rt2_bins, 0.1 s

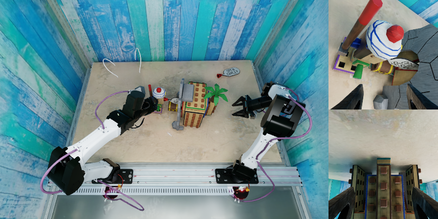R 331 -334 82, 12 71 -69, -99 16 0, 57. L 314 102 189, 69 -43 -58, 1 -80 60, 47. Camera -152 25 943, 49 2 -87, 0 -100 -2

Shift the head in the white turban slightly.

0 128 128 128 128 128 128 92 126 123 121 138 117 126 119
